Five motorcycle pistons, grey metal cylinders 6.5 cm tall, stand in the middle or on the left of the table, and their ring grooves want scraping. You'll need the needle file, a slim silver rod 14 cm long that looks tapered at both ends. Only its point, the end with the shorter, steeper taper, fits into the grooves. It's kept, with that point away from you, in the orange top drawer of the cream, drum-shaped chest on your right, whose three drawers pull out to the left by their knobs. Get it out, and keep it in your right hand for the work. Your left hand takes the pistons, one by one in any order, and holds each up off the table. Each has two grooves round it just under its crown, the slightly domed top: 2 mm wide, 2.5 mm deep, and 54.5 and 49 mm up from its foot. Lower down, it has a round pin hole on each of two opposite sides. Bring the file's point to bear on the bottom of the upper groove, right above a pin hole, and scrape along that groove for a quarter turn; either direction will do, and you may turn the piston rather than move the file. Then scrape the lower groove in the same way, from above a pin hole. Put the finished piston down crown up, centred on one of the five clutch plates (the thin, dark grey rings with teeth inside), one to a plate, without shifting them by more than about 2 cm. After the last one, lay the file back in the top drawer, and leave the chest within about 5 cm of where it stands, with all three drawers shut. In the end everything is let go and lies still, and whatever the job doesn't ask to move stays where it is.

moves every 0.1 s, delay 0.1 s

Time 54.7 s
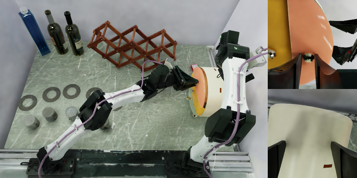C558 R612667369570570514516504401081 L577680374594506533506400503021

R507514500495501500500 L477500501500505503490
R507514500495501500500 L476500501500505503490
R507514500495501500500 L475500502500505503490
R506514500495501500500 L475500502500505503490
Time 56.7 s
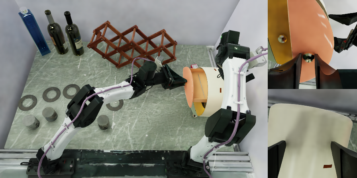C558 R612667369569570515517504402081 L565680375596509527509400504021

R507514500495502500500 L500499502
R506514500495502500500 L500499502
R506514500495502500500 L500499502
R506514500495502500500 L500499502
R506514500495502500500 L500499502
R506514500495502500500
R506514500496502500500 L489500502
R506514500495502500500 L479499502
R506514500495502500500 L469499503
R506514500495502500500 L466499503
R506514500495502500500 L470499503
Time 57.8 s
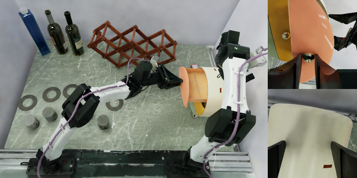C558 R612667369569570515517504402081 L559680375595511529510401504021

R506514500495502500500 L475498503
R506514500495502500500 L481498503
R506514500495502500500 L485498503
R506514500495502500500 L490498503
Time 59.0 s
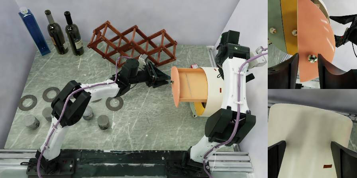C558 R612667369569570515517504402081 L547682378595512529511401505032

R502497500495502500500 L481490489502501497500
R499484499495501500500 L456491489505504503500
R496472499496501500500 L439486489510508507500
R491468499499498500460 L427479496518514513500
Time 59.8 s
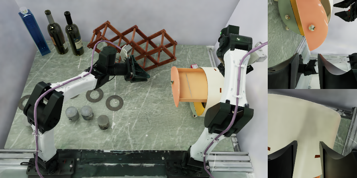C558 R609665366565576506523488403033 L519674376596523517526406478032

R468476513510470502500 L420517478520529534500
R464476516511465503500 L414516475519529535500
R461477520511462503500 L409514474519530536500
R459478523511460504500 L405514474519531537500
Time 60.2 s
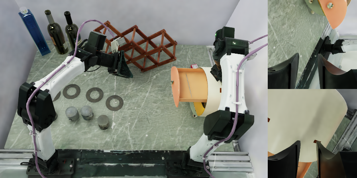C558 R599665364555582518550485415026 L500672376589545507542425448032

R458480524511459505500 L402521475518531539500
R458480524510459506500 L401528475516530541500
R457479523511459506500 L402530475514529541500
R456478523511459506500 L405525476513528540500
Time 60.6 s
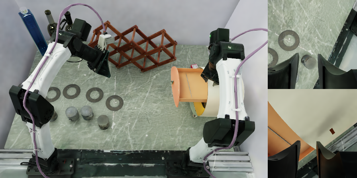C558 R587666365536588531580488441026 L475670374573568505545459421032

R455478522511459507500 L407518480515527538500
R459478521512463506500 L412510482516526535500
R463477520512467506500 L416502483517525532500
R470477520513474505500 L431499483513520527500
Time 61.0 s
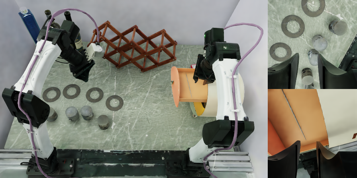C558 R575667366514592536597495475026 L452675372548587507533489406032

R476476519513480504500 L445501485509516522500
R484476519514487503500 L464505488502510516500
R489475520515493501500 L478508490497506511500
R492475521515497501500 L486507492495503507500
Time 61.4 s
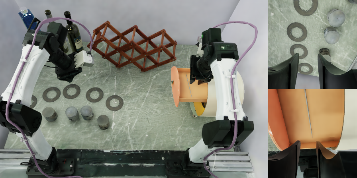C558 R570668366503593536600499493026 L438673370534593514519508402032

R494475521515499500500 L489507491494501505500
R494475521515499500500 L491507490494500504500
R495474521516499500500 L491507490493499503500
R496476520515500500500 L492506491493499503500
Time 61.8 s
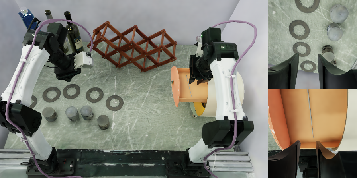C558 R569667366502593538600500495026 L437673370531594514516510402032

R498482517512501500500 L494506492494499502500
R499487512509501500500 L497505495496499501500
R500491507506501500500 L500504499
R500495503504501501500 L501504501
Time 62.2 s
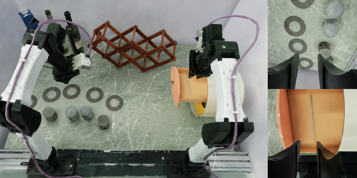C558 R568663370501589546600500497026 L435674368529595511517506402032

R500496500 L501504501
R500497498 L501503501
R501500497
R501502498
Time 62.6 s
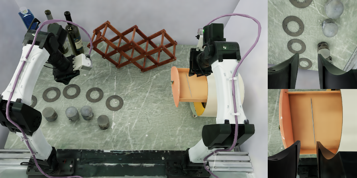C558 R568661371501587550600500497026 L435675367529595509517504401032

R501504499 L501499502
R501504499 L501499502
R501504499 L501499502
R500504499 L501499502
R500504499 L501499502
R500504499
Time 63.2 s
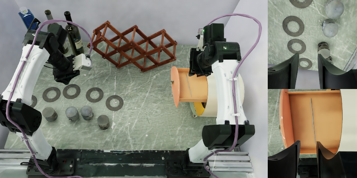C558 R568660371501587550600501496026 L435675368529595509517504401032

R500504499
R500504499
R499503499
R500503499
hold
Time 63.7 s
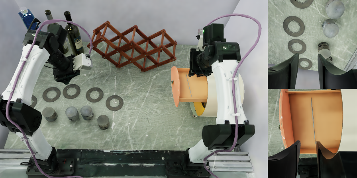C558 R568661371501587549600501496026 L435675368529595510517505402032

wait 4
R502513502491497499500
R505524505483495499500
R507540507474492498500
R509547507469490498500
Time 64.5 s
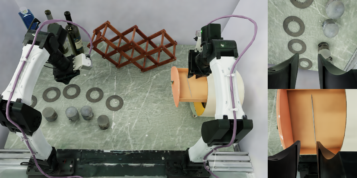C558 R568666372501591540600501498026 L435675368529595510517505402032

R509545500471492499500
R506538494475493500500
R505526492483496500500
R504517493490497500500
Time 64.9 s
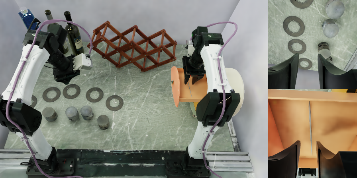C558 R569683374499599511600500503026 L435675368529595510517505402032

R503511495495498500500
R503512495496498500500
R503510496497498500500
R503505498
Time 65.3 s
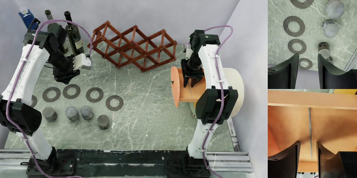C558 R569687373499600505600501504026 L435675368529595510517505402032

R503505498
R503505498
R503505498
R503505498
R503505498
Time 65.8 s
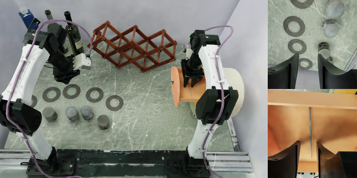C558 R569687373499600506600501504026 L435675368529595510517505402032

R503505498
R503505498
R503505498
R503505498
R503505498
R503505498
R503505498498499500487
R503505498498499500487
R502505498498499500486
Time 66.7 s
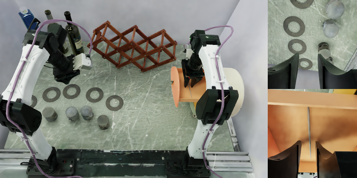C558 R570687373499600506600500505018 L435675368529595510517505402032

R501504498498499500494
R500504498
R500503498
R500503498
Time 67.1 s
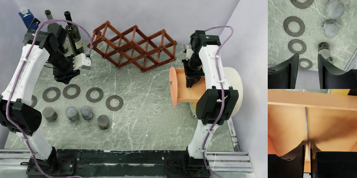C558 R570687373500600506600500505006 L435675368529595510517505402032

R500503498
R500503498
R500503498498499500494
R500503498498499500494
R500503498
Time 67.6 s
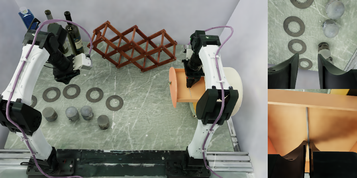C558 R570687373500600506600500505003 L435675368529595510517505402032

R500503498
R500502498
R500502498
R500502498
R500502498
R500502498
R500502498
R500502498
R500502498
R500502498
R500502498
R500502498
R500502498
R500502498
R500502498
R500499498
R500495498
R500492498
R500489498
R500481500503500500498
R500474500506500500498
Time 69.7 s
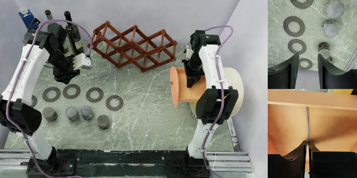C558 R570687373500600504600500506002 L435675368529595510517505402032

R499455502515500500498
R500434505524500500498
R500414505534500499498
R499400503540500499498
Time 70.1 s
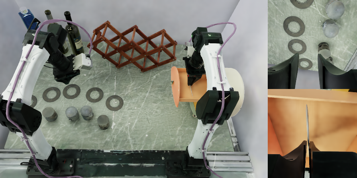C558 R570681374499599512600500506002 L435675368529595510517505402032

R493408500538496498498
R487421502534492498498
R474446504528483495498
R462461508525475493498
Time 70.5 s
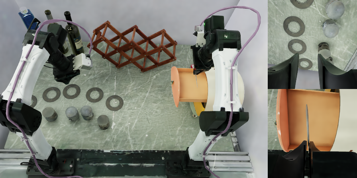C558 R569658373499591542600497509002 L435675368529595510517505402032

R448469509526466490498
R441471509528460488498
R437472511531457487498
R436471514533457487498
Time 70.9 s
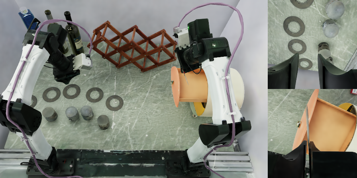C558 R552656372488584552590487542002 L435675368529595510517505402032

R436474516535458487498
R435476518537459487498
R435481518539460488498
R434482518541461489498
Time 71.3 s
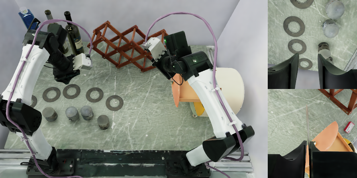C558 R531659371471575559559466573002 L435675368529595510517505402032

R433483518543462491498
R431482519545463493498
R429482519546464495498
R428483518547464497498
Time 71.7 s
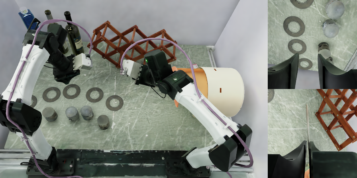C558 R512670371455565561520441578002 L435675368529595510517505402032

R426482517548464499498
R424483515548464501498
R421485514547463501498 L507498499497492500500
R419488511546462501498 L514496498495484499500
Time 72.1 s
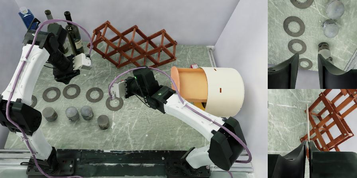C558 R495680373438551560488419557002 L435675368529595510518505402032

R422485508544463501498 L526493496491470497500
R426481505542465502498 L535491493488460496500
R438474502537471504498 L540489491486451494500
R450470500531476506498 L540489491485446493500
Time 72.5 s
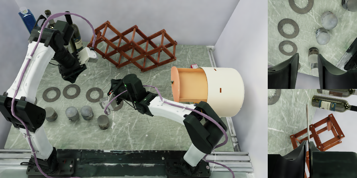C558 R476692375423541548466409524002 L443672369531595511541497409032

R465462499524484508498 L535494491485449494500
R475457500518490509498 L530499493485454495500
R482457500513494509499 L525512495486466499500
R485460501510496509498 L521523498486475503500
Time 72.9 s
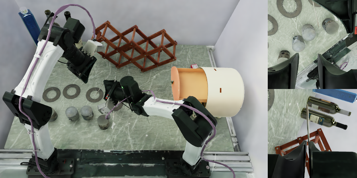C558 R469693375416535542463407504002 L454670367532594512575482436032

R486463501508497508499 L518533501490485504500
R487464501508497508499 L515541504494491504500
R488466502507498507498 L512541505498494503500
R491471502506499506499 L510534509503496502500
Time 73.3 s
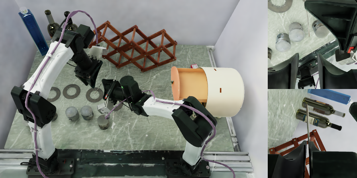C558 R467690375414532541465406500002 L459680365529596502584476451032

R495481502503500504498 L508518511507498500500
R499492501 L505505510508499500500
R501498500 L503496508508499500500
R502499500 L501494505507500500500
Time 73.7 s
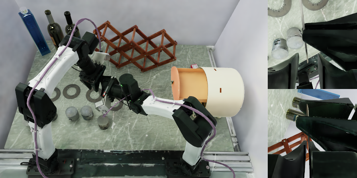C558 R465684375413526541469405495002 L462688366528596501585476453032

L500494502506500501500
L499494501505500501500
L499494500505500501500
L499495500503500501500
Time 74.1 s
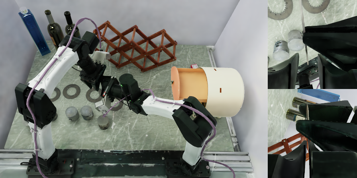C558 R465684375413526541469405495002 L462688367528596504585477452032

L499497500
hold
R501502500
R501503500
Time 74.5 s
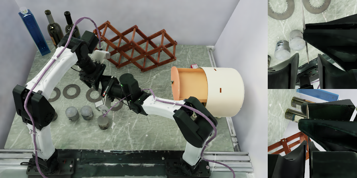C558 R465683375413525541470405495002 L462686367528596507585479452032

R501503500
R501503501
R501502501
hold
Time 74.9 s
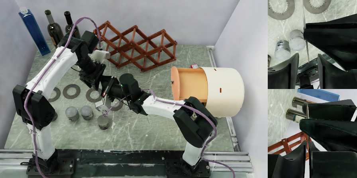C558 R465683375413526541470405495002 L462686367528596507585479452032

hold
L500501500500500500468
L500501500500500500468
L500501500499500500480
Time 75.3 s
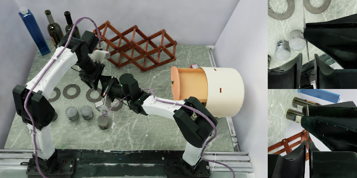C558 R465684375413526541469405496002 L462686367528596507585479452011

hold
hold
hold
hold
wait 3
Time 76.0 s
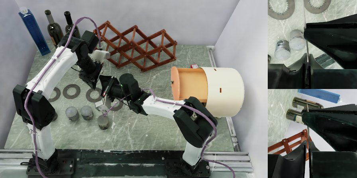C558 R465684375413526541470405496002 L462686367527596507585479452002

hold
R499500500501500500519
R499500500501500500519
R500501500501500500516
hold
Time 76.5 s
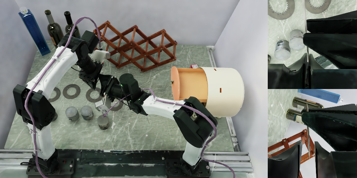C558 R465684375413526541470405496020 L462686367527596507585479452002

hold
hold
hold
L500500501502504500499
L501500502503509501499
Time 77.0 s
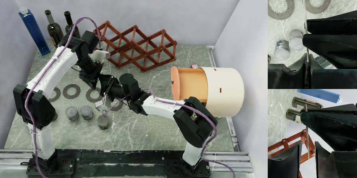C558 R465683375413526541470405496020 L462686367528596507585479452002

R500502500 L501500506507522502499
R500503499 L501499510511534503499
R500503499 L501499511513543503499
R500504499 L500499511514548504499
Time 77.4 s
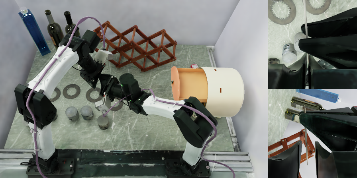C558 R465683375413525542470405495020 L462686369528596507575483437002

R500503499 L498500510515550505499
R500503499 L497500510515551505499
R500503499 L497500508513543504499
R500504499 L497500506510534503499
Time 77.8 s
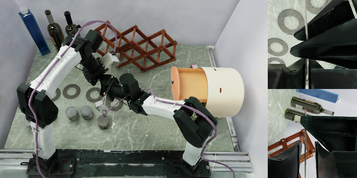C558 R465683375413525542470405495020 L462686372529596507541494409002

R500504499 L497500503507522503499
R500503499 L498500501504513502499
R500503499 L499500499502508501499
R500503499 L499500498502505501499
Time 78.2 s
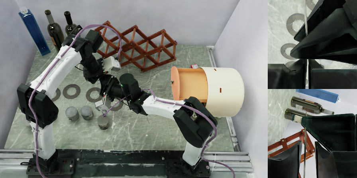C558 R465683375413525542470405495020 L462686373529596506521500402002

R500503499 L499500497501503501499
R500503499 L499500497
R500503499 L499499497
R500503499 L499498498
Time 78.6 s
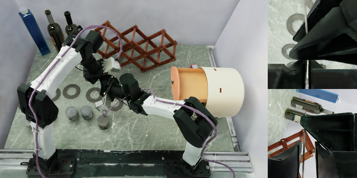C558 R465683375413525542470405495020 L461687373528596506518500402002

R500502500 L499497499
L499496500
L499495500
L499495501
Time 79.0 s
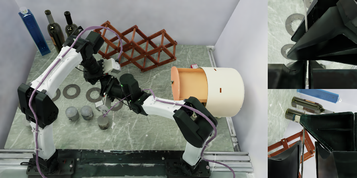C558 R465683375413525542470405495020 L461687373528596505517500402002

L499496501
hold
hold
hold
